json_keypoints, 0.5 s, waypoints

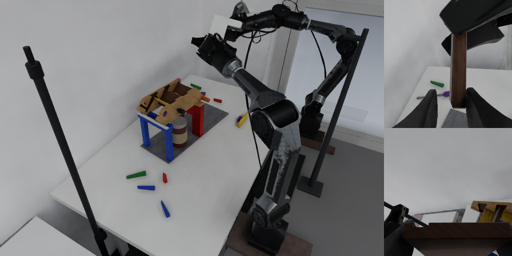R 358 -103 433, 70 70 -17, 36 -54 -76, 63. L 348 -33 411, 36 -87 -33, -93 -31 -19, 22. Camera -27 787 775, 38 -68 -63, -87 -49 0
{"right": {"points": [274.3, -186.6, 453.0, 342.7, -80.2, 464.1, 372.8, -125.4, 401.2]}, "left": {"points": [305.1, 71.3, 450.8, 328.9, -39.9, 407.4, 367.7, -26.9, 415.1]}}

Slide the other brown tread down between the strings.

{"right": {"points": [276.6, -186.1, 449.3, 352.4, -90.9, 443.4, 367.2, -113.7, 411.9]}, "left": {"points": [303.8, 67.8, 449.0, 326.7, -43.5, 405.2, 365.3, -31.4, 414.3]}}
